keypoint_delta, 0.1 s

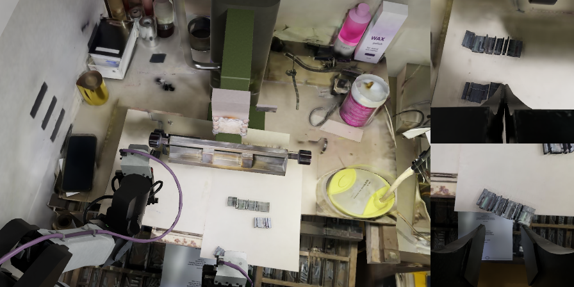R 40 887 110, 9 51 85, 99 -1 -10, 46. L -153 881 333, 5 46 89, 100 -2 -5, 0. Camera 901, 2 90 43, 100 -2 0

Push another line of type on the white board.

R502498508499497502507498499 L486500499499506497499505497
